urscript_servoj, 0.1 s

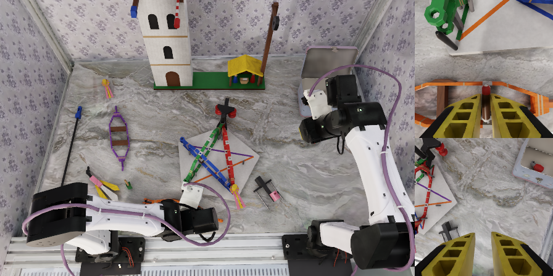R joints 2 71 73 -68 -6 -13, 275 -277 216, 40 12 -91, 29 -96 0, 18. L joints -84 84 37 -31 -27 -64, 109 68 23, 48 -12 -87, -27 -96 -1, 9. Camera -152 2 953, 49 1 -87, -1 -100 -2
servoj([0.0326, 1.2407, 1.2750, -1.1840, -0.1077, -0.2326]) # right
rq_move(207) # right
servoj([-1.4657, 1.4689, 0.6461, -0.5424, -0.4689, -1.1090]) # left
rq_move(231) # left

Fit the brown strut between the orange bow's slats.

servoj([-1.3964, 1.4827, 0.6882, -0.5848, -0.3402, -1.0699]) # left
rq_move(255) # left
